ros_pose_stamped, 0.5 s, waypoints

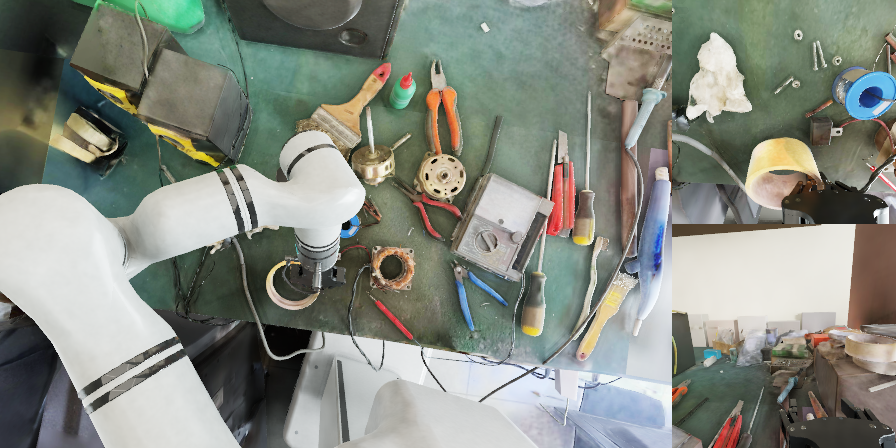R 421 -330 148, 93 24 -27, 25 -97 0, 64. L 153 236 50, -44 -11 -89, 25 -97 0, 10. Camera 235 240 692, 5 0 -100, 31 -95 2
right_pose: {position: {x: 0.4205, y: -0.3304, z: 0.1478}, orientation: {x: -0.789, y: -0.103, z: -0.600, w: 0.076}}
right_gripper: {position: 0.0642}
left_pose: {position: {x: 0.1528, y: 0.2357, z: 0.0499}, orientation: {x: 0.965, y: 0.125, z: -0.230, w: 0.027}}
left_gripper: {position: 0.0099}

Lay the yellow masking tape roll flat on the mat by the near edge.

left_pose: {position: {x: 0.1528, y: 0.2357, z: 0.0359}, orientation: {x: 0.965, y: 0.125, z: -0.231, w: 0.029}}
left_gripper: {position: 0.0232}
